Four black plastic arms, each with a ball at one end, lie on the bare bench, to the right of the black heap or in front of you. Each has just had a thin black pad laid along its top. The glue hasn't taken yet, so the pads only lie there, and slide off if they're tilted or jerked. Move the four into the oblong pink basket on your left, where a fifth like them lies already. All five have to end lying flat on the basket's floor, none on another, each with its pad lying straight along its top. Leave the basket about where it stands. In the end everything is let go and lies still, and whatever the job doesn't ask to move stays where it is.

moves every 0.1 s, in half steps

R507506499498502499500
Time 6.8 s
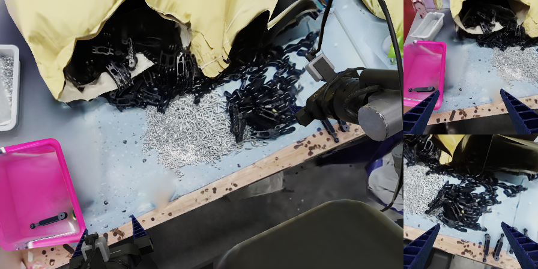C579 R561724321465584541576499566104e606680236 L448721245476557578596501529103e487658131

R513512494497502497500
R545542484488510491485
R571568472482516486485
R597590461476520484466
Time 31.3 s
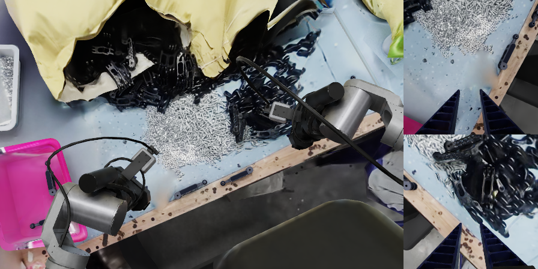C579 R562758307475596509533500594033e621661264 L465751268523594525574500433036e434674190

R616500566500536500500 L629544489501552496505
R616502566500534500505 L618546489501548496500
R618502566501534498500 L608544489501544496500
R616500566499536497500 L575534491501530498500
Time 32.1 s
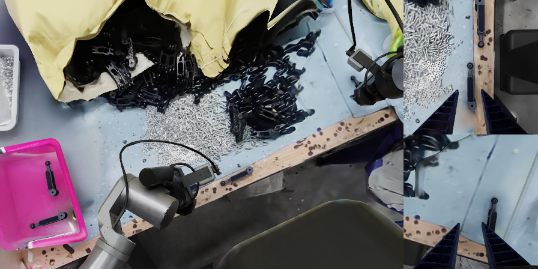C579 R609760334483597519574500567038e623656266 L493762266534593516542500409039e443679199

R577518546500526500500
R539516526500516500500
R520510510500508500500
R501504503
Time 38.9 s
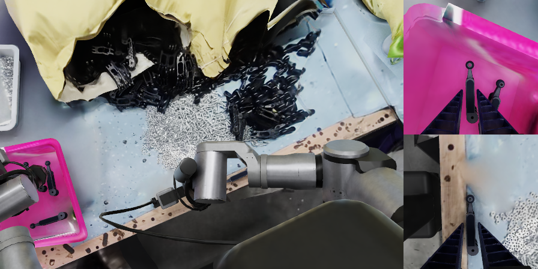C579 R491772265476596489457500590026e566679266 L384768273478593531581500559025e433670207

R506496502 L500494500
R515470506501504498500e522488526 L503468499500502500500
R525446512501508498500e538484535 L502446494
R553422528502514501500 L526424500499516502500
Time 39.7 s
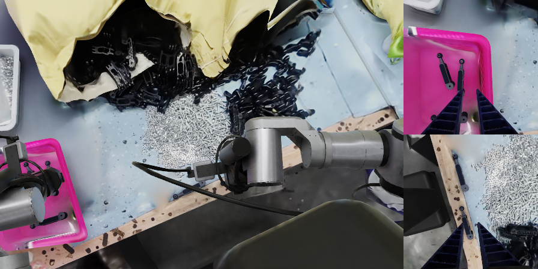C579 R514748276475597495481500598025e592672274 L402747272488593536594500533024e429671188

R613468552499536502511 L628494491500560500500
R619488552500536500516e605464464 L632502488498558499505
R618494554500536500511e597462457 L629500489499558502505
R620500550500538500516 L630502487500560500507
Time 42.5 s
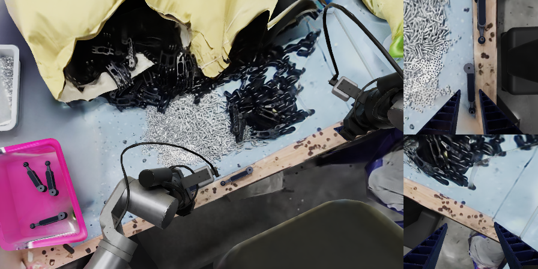C579 R591744310479596516561500579080e637641256 L492768266534593516541501409031e445680199

L500538496498500499492
L499524497498500499488
L499510497500500500491
L499502502500500500488
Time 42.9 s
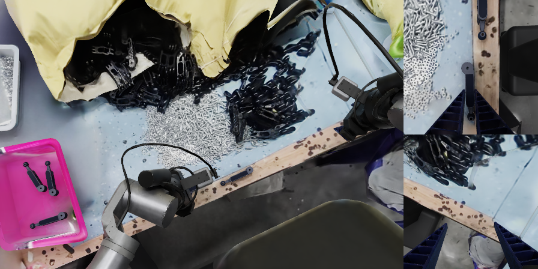C579 R591744310479596516561500579080e637641256 L492772265534593515541500409016e447681199

L500502500500500500492
L500502500500500500486
L500502500500500500486
L501494498500500500487e487494506
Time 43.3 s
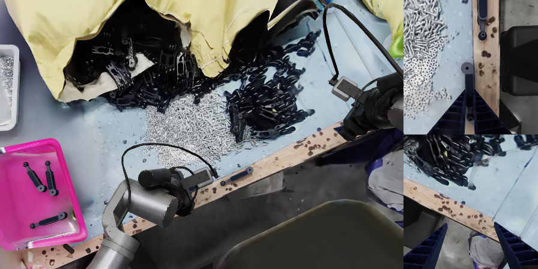C579 R591744310479596516561500579080e637641256 L492772265534593515541500409013e446681199

L498488499e483492504
L478458502500492500490
L461430501500482500490
L425412504502466501490
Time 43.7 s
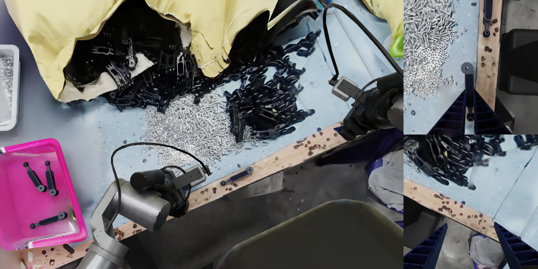C579 R591744310479596516561500579080e637641256 L488765265533593517547499412013e441678197

L399404505502454501490
L377414505502448501490
L376426504503444499490
L370456502502442501490
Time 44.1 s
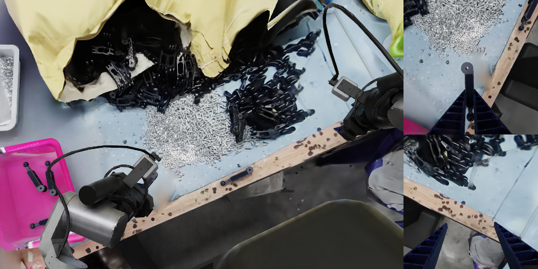C579 R591744310479596516561500579080e637641256 L461746266522593530580500441013e430671184

L370480502502444501490
L369494499500442500490
L367498499500442500490
L367500499500442500490
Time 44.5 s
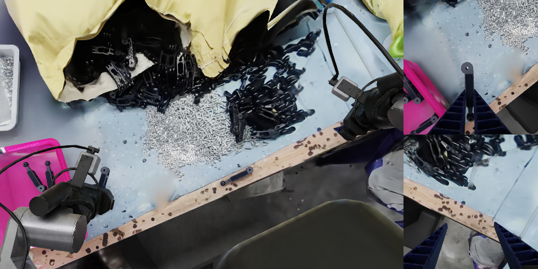C579 R591744310479596516561500579080e637641256 L434745266508593537598500479013e428668178

L365500498499442502490
L366500500499442502490
L366498500500442500490e501504518
L368502501500442500490
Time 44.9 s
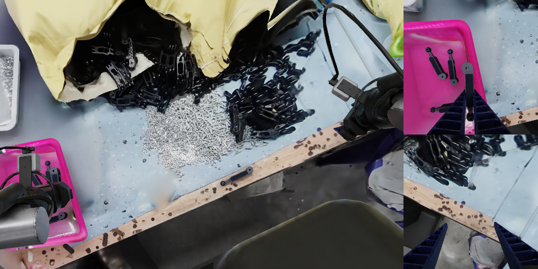C579 R591744310479596516561500579080e637641256 L406745266492593536598500522013e427668181

L369510499500440500490
L377534500500446500490
L386556500500450500490
L422558497500464500490
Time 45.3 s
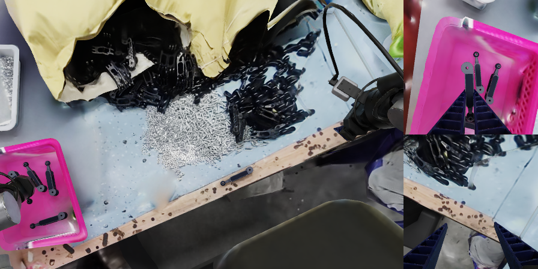C579 R591744310479596516561500579080e637641256 L382753265479593531583500556013e428669191

L451546498500476500490
L477526499501488498490
L491506501
hold
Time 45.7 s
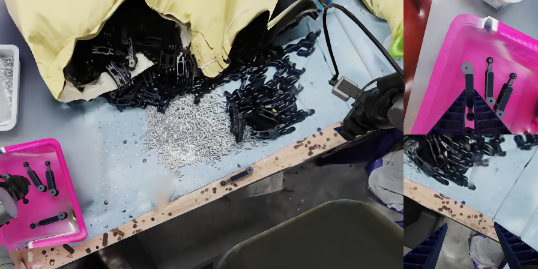C579 R591744310479596516561500579080e637641256 L377758265477593529578500562013e428669197

hold
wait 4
L500506500
L501512498
L504528500
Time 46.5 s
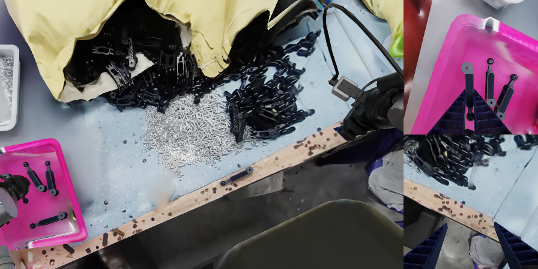C579 R591744310479596516561500579080e637641256 L377760265477593530578499563013e429669198

L504542500
L505542498
L501536496
L501522498498500499504
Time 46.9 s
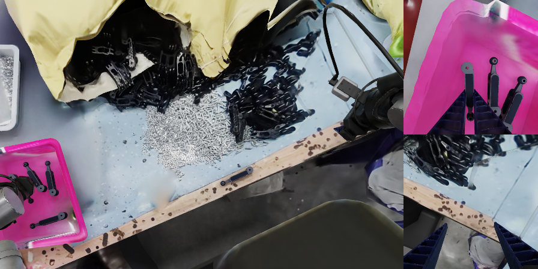C579 R591744310479596516561500579080e637641256 L377767265477593530578500562013e430669202

L503512497
L502504501500500500514
L503504499
L503500499500500500506
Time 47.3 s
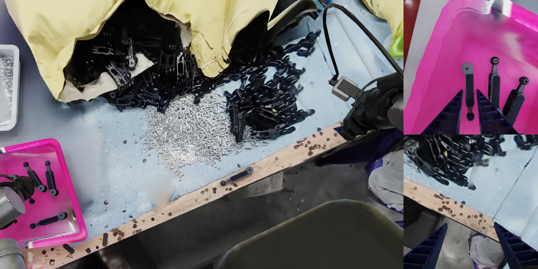C579 R591744310479596516561500579080e637641256 L377768266477593530578499563025e430669203

L503496499
L504470500
L505446498499502502500
L529424503501514503500
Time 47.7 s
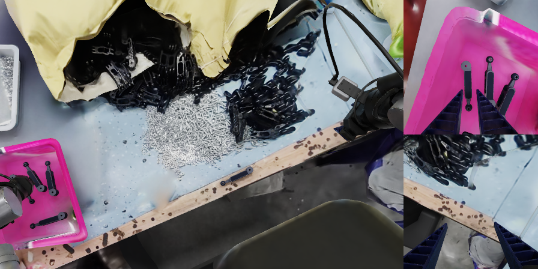C579 R591744310479596516561500579080e637641256 L379760265477593530579500561024e429670197

L554414504502522501500
L589430510502532501500
L614450511501540503500
L631478507502546501500
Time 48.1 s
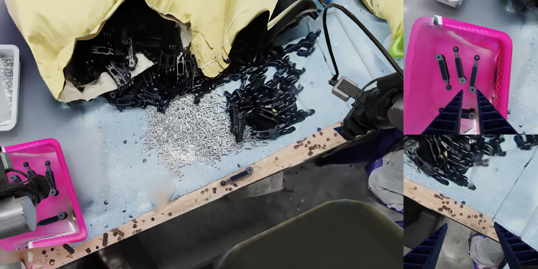C579 R591744310479596516561500579080e637641256 L399747267484592535592500540024e429670184

L631494507504546501500
L631502505502546501500
L634502508500546500500
L633502506500546500504
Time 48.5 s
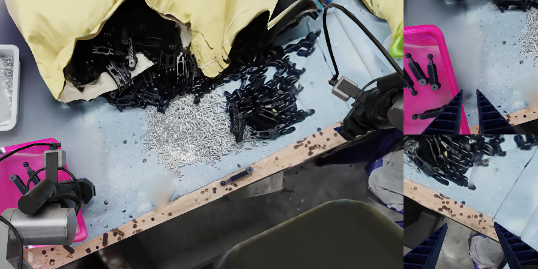C579 R591744310479596516561500579080e637641256 L422746269495592540599501512024e432672179

L635502507503546499500
L633502506503546499505
L633500506503546499500
L633500508503544499505
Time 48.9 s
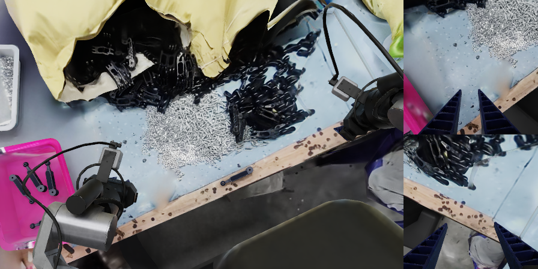C579 R591744310479596516561500579080e637641256 L453747271510591540597500474030e436675181

L633500508501544498500e529522529
L633500506501546498505
L633500508503546499500
L631512505503546499505
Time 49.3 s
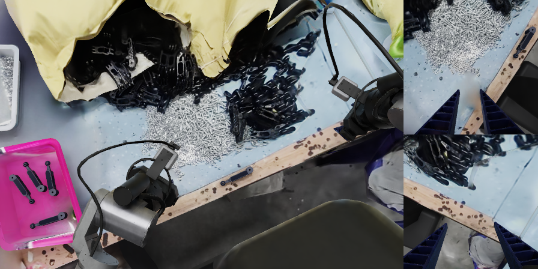C579 R591744310479596516561500579080e637641256 L481747272524590536583500444036e442679189

L631522505501546498500
L630536504501544498500
L629544506501544498500
L621550503500542500500
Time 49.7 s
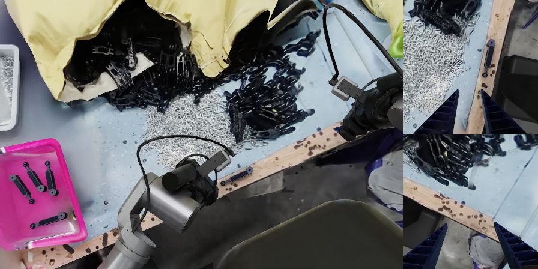C579 R591744310479596516561500579080e637641256 L508754274536589527560500420039e451682200

L615548503500540500500
L586538500498530499500
L556528501498520499500
L523518501499510502500
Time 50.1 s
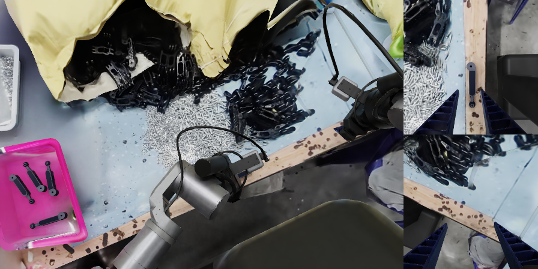C579 R591744310479596516561500579080e637641256 L524761275541589519543500410039e460683210

L510508497e493492519
Le486492514
hold
hold
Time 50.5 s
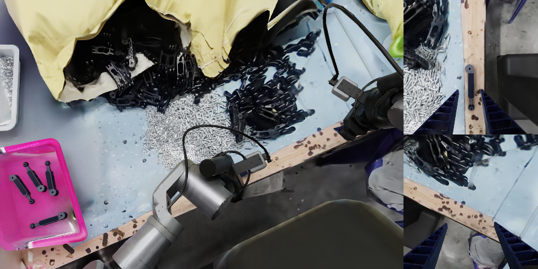C579 R591744310479596516561500579080e637641256 L525762275541589519542500409039e459682212

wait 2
L500506500
L501512498
L503528499500502500493
L505542498501502498493
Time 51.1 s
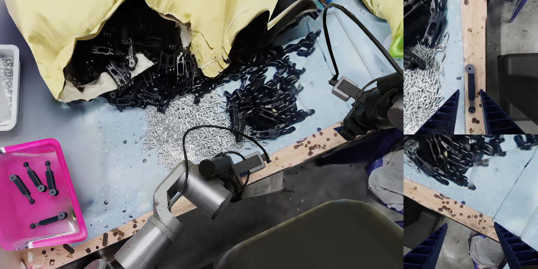C579 R591744310479596516561500579080e637641256 L525764275541589519542500409036e460682212

L501544496500500500489e506496513
L500538496497500501492e504494517
L498522499499502502487
L500510500500502500491
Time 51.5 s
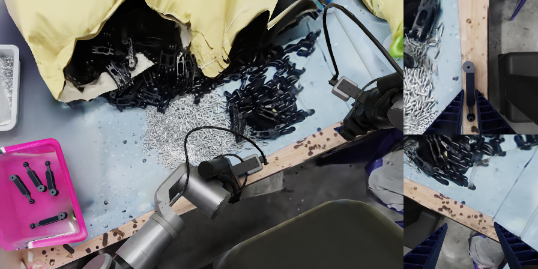C579 R591744310479596516561500579080e637641256 L525772274541589518541500409020e461681215

L503502499501502498488
L502502501500500500491
L502502501500500500486e491492512
L501502498500500500486e490492513
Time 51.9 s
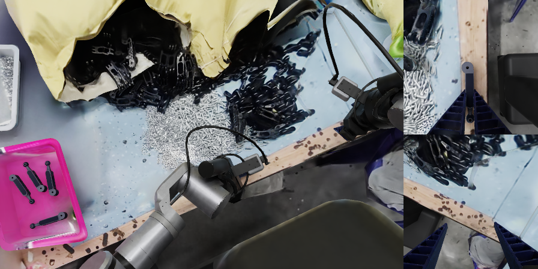C579 R591744310479596516561500579080e637641256 L526772275542589519541499409014e461681215

L494494498501500503487
L496486499
L484456498501488498490
L467430497501476498490
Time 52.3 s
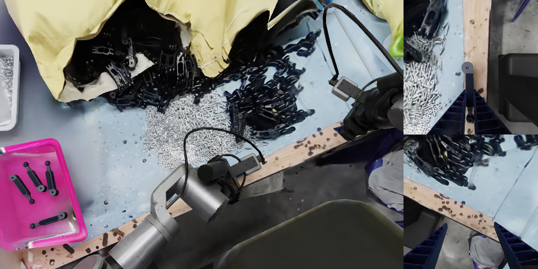C579 R591744310479596516561500579080e637641256 L522767274539590521547500412014e456680212

L436412492501454498490
L416402488501438498490e435496426
L402402482501430498490e445496418
L399402483503426497490
